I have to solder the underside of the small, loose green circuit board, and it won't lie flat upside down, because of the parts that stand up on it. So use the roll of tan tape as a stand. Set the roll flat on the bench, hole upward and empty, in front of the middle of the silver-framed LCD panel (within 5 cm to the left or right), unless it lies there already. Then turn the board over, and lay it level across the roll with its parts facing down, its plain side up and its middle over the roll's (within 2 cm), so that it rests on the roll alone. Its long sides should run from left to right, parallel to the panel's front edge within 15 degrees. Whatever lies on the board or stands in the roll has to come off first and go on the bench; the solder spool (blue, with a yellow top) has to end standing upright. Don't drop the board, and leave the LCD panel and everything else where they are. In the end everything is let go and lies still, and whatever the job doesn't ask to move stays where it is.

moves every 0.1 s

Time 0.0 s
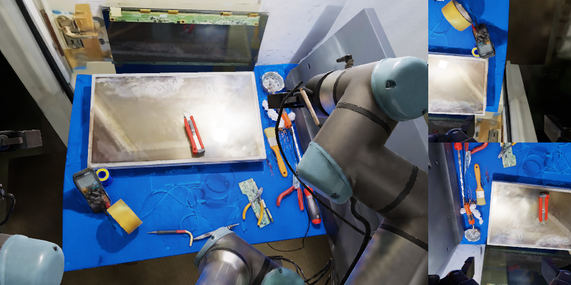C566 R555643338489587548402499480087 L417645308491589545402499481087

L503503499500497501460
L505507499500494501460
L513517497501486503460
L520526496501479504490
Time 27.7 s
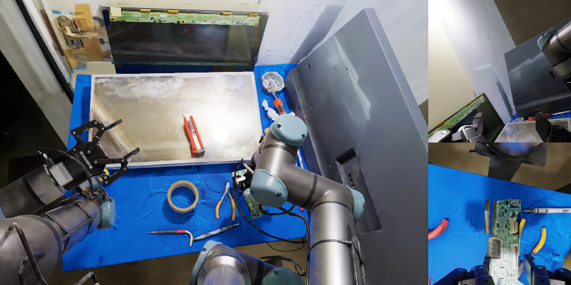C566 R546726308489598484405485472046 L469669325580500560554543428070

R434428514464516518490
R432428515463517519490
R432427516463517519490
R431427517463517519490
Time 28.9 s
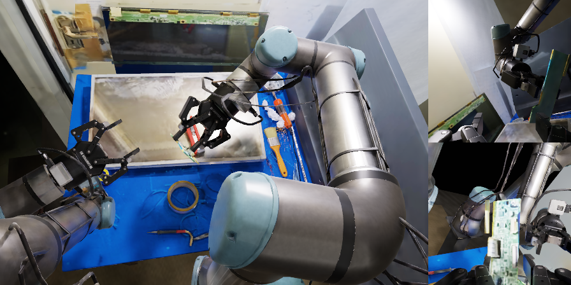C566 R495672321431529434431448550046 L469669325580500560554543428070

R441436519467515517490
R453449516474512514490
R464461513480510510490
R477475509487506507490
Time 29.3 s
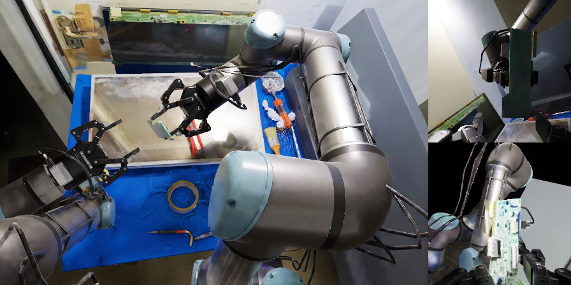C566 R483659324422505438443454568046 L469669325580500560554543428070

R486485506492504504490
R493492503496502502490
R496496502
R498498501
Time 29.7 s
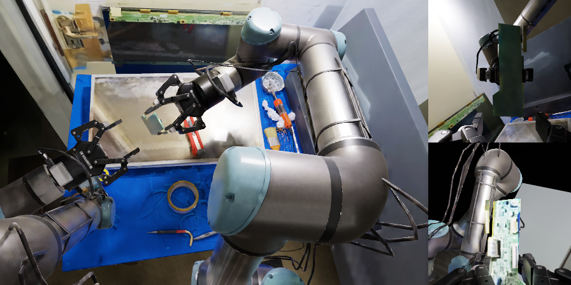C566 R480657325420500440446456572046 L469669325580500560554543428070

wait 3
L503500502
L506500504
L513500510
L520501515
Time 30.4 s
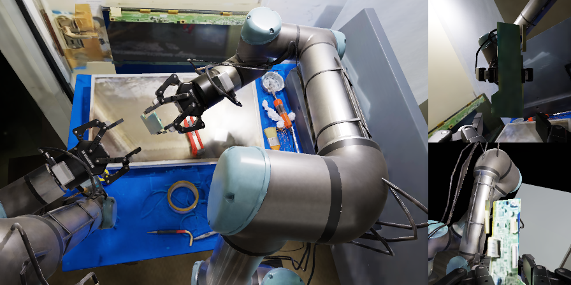C566 R480656326420500440446456572046 L470669326580500560554543428070

L525501519
L528501521
L524501518
L520501514
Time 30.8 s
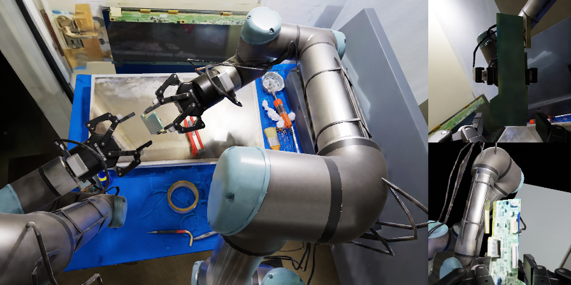C566 R480656326420500440446456572046 L476669331580500560554543428070

L513500509
L508500506
L504500503500500500460
L502500502500500500460
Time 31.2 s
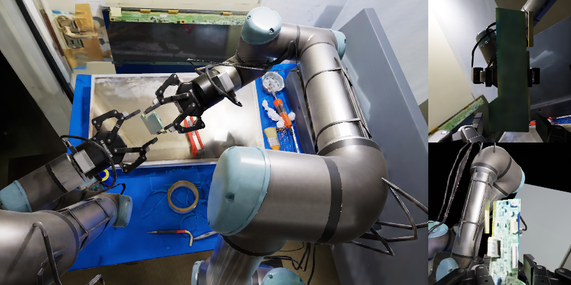C566 R480656326420500440446456572046 L479669332580500560554543428070

L501501501500500500460
hold
L501501501500500500464
L501500500500500500475
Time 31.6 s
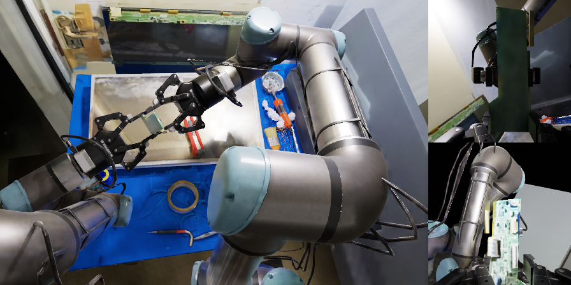C566 R480656326420500440446456572046 L479669333580500560555543428050

L501500500500500500475
R500500500500500500518 L501500500500500500475
R500500500500500500518
R502500501500500500518 L500500499
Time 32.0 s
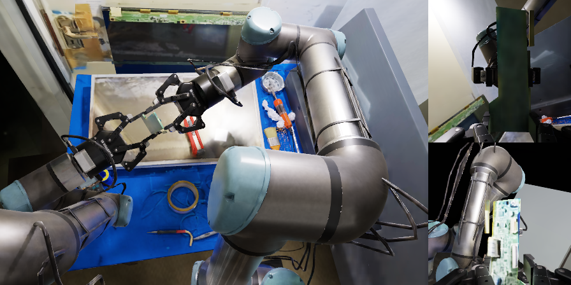C566 R480656326420500440446456572050 L479669333580500560555543428050

R504500503500500500518 L499500499
R514500509501500498509 L495501496
R523501515503501497500 L492502493499500501490
R538505521507502490500 L491509488496501506490
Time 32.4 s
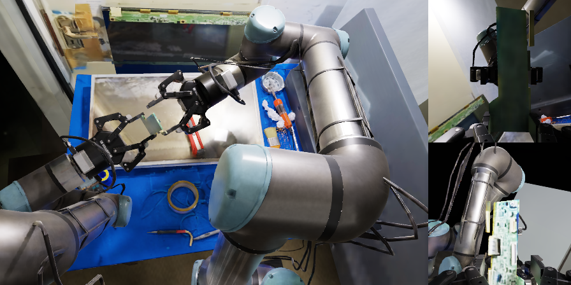C566 R483657327420502440446456571063 L478669332580501560554543428050

R549508526511503485500 L491516484492501511490
R559511528517505477500 L495527481487501519490
R565513529522506472500 L499537478482502526490
R565514527523507470500 L503545476478502531490
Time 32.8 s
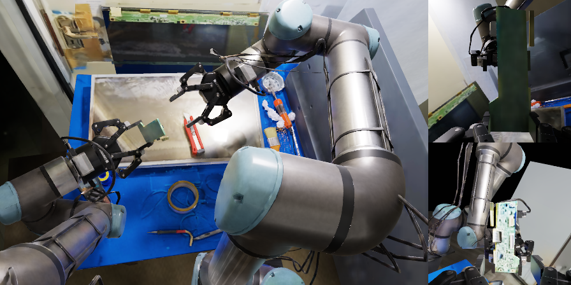C566 R496659334420522444441456568063 L477674328579517559548542423050

R562514526523507470500 L506552473476503535490
R551511521519506475500 L507556471474503538490
R540509516515505480500 L507558469474503539490
R526506510510503487500 L506559468473503541490
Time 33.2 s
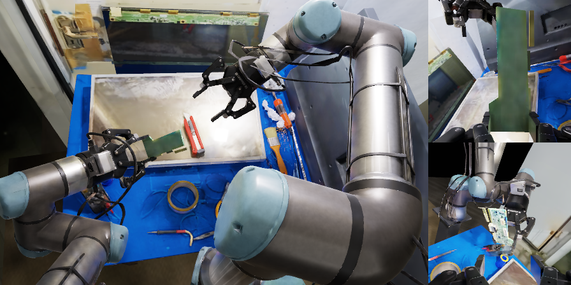C566 R508662339424545453435459564063 L478685324572546552537538415050

R516503506506502492500 L505559468473504541490
R508502503503501496500 L505557469473504541490
R504501501 L504555470473504541490
R502500500 L504553470473503541490
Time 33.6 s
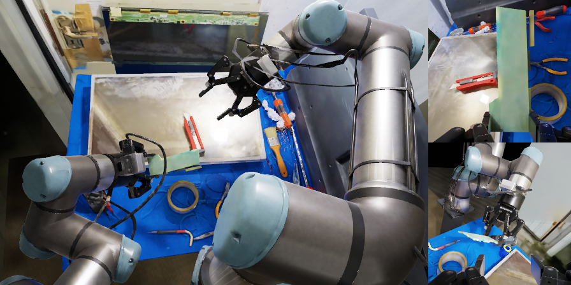C566 R511663340427552456434460563063 L480702316548581533522526406050

L504552471474503540490
L504552472475503539490
L504552474476503538490
L504550478480502532490
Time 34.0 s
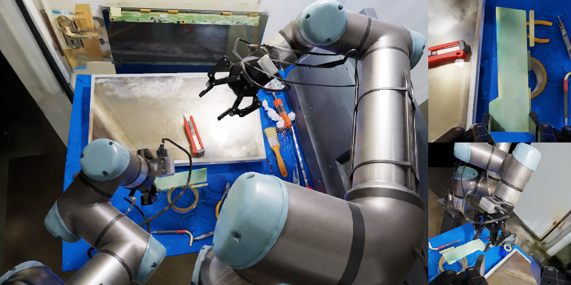C566 R511663340427553456434460563063 L481715309519597513513510401050

L503548482483502526490
L502540488489501518490
L501532493493501511490
L501521496496501506490
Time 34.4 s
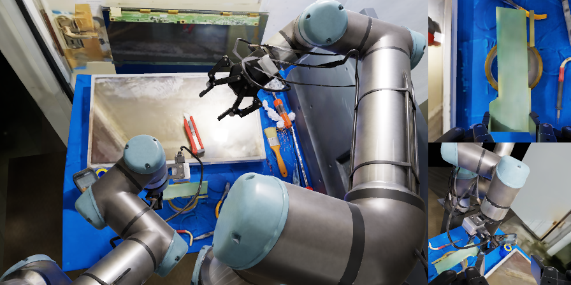C566 R512663340427553457433460563063 L482724306503600502511502401050

L501513498498500503490
L501507499
L500504499
L500502500
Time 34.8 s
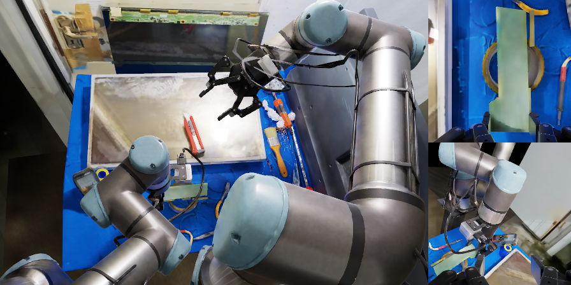C566 R512663340427553457433460563063 L482727305500600500511500401050

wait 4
L501504500
L501507500
L501514500
L501520499
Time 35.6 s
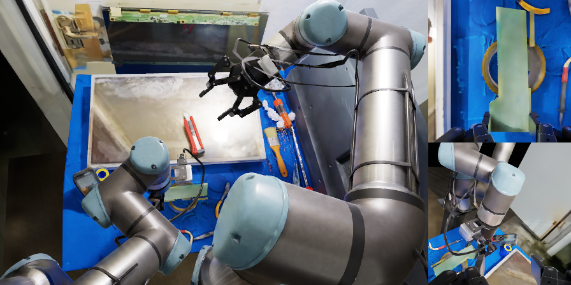C566 R512663340427553457433460563063 L482729306500600500511500401050

L501519499
L501516499
L500510500
L500506500
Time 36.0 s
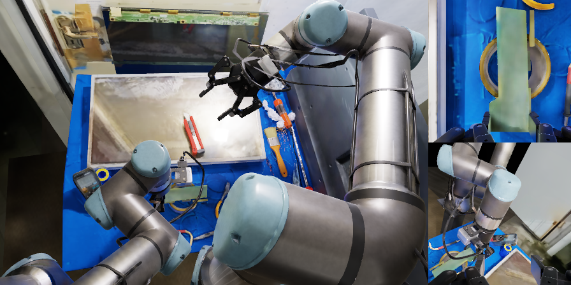C566 R512663340427553457433460563063 L483733305500600500511500401050

L500503500
hold
hold
L500500500500500500518
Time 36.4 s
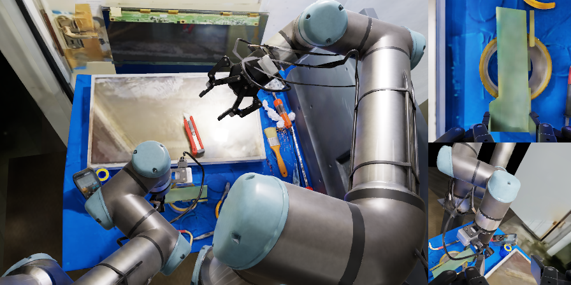C566 R512663340427553457434460563063 L483733305500600500511500401050

L500500500500500500518
L500497500500500500518
L500494500500500500518
L500482500500500500517
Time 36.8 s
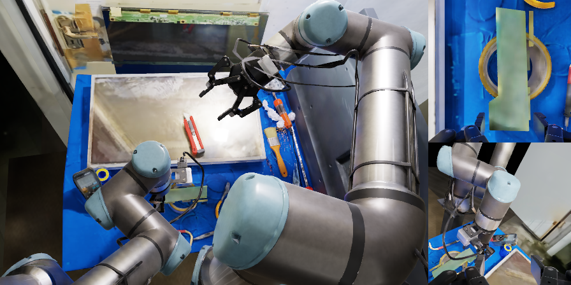C566 R512663340427553456434460563063 L482733305500600500511500401066

L500470500
L498453500
L496440500
L483433500500500500520
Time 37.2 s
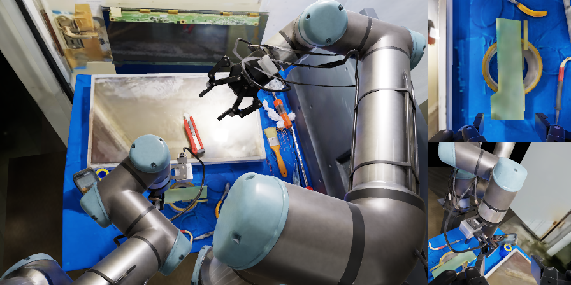C566 R512663340427553456434460563063 L482724305500600500511500401067

L470431500500500500520
L450433500500500500520
L433437499500500500520
L419440499500500500512
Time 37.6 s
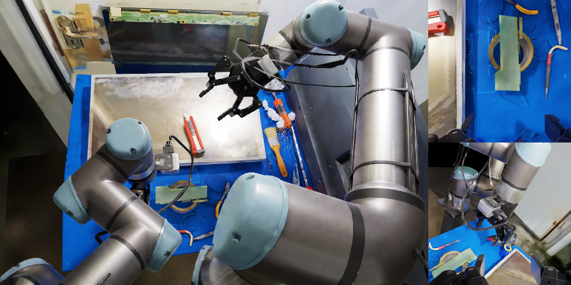C566 R512663340427553456434460563063 L472708306500600500511500401087

L411443498
L412447498
L416451497
L432461497
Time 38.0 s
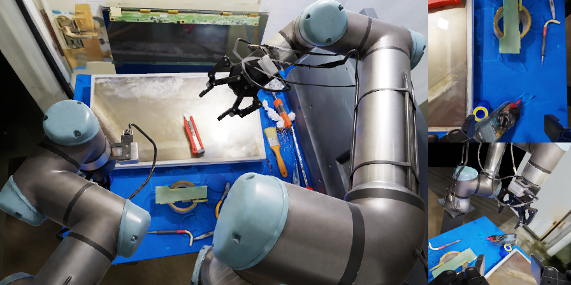C566 R512663340427553456434460563063 L451695306500600500511500401087

L447469497
L465479498
L479487499
L489492500
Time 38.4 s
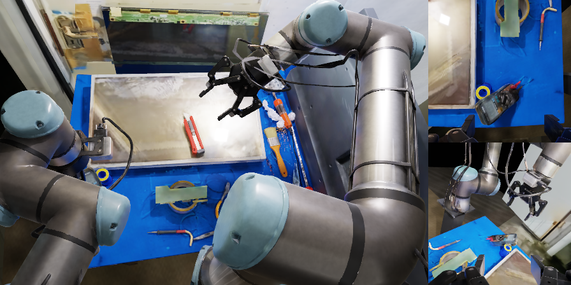C566 R512663340427553456434460563063 L441690305500600500511500401087

L494496500
L497497500
L498498500
hold
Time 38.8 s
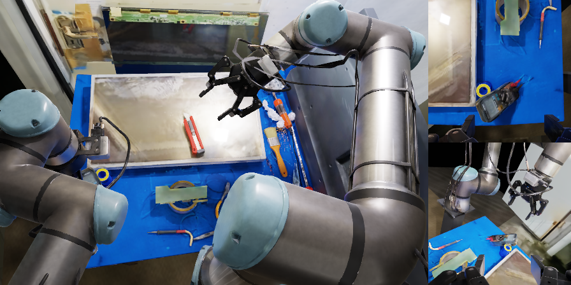C566 R512663340427553456434460563063 L440689305500600500511500401087

hold
hold
hold
hold
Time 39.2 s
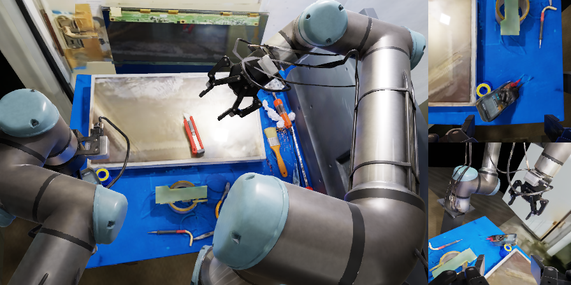C566 R512663340427553456434460563063 L440689305500600500511500401087

hold
hold
hold
hold
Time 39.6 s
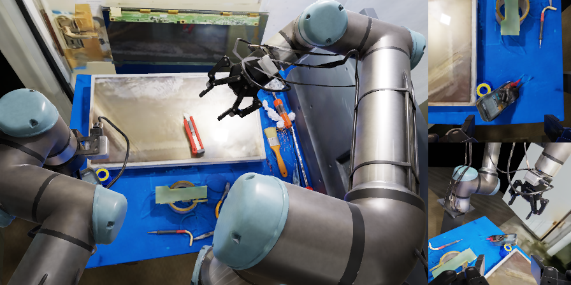C566 R512663340427553456434460563063 L440689305500600500511500401087

hold
hold
hold
hold
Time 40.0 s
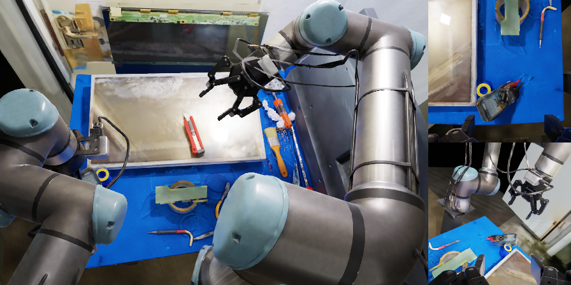C566 R512663340427553456434460563063 L440689305500600500511500401087

done
